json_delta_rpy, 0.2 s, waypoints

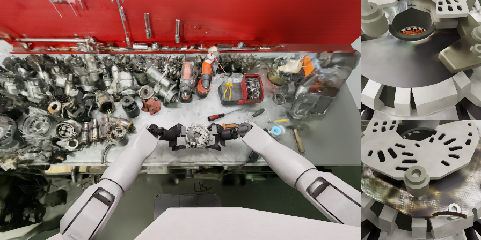R 450 -86 17, 0 81 -58, 100 -1 -1, 90. L 447 24 16, 1 -81 -59, -100 -1 0, 88. Base. Head 0 66. Camera 160 60 934, 40 0 -92, 0 -100 0

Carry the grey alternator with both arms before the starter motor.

{"right": {"position": {"x": 0.3, "y": 7.2, "z": 0.3}, "rotation": {"roll": 0.1, "pitch": 0.3, "yaw": 0.1}, "grip": 0.88}, "left": {"position": {"x": 1.6, "y": -0.3, "z": -1.8}, "rotation": {"roll": -0.2, "pitch": 0.2, "yaw": -0.3}, "grip": 0.88}}
